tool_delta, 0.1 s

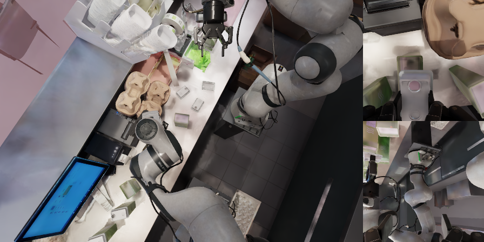R 119 718 385, 2 42 -91, 100 -4 0, 74. L -103 973 106, 0 100 5, 57 -4 82, 40. Camera 1210, 0 98 18, 100 0 0

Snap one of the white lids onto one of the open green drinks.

R500500500500500500500 L497489500504497497460
